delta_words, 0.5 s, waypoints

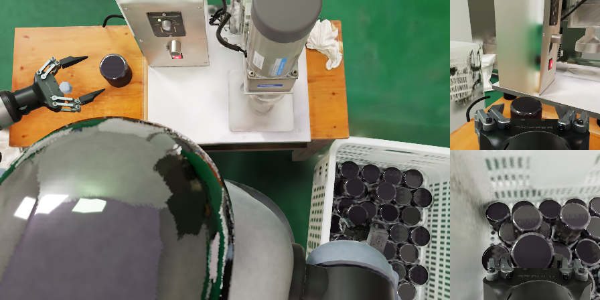R 391 1317 15, 11 84 53, 98 0 -20, 62. L -287 912 315, 84 27 47, 49 0 -87, 83. Camera 1461, 0 99 16, 100 0 0

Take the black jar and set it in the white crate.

R down 9 tipaway 0 close 17 L left 8 down 2 away 4 tipaway 0 open 1
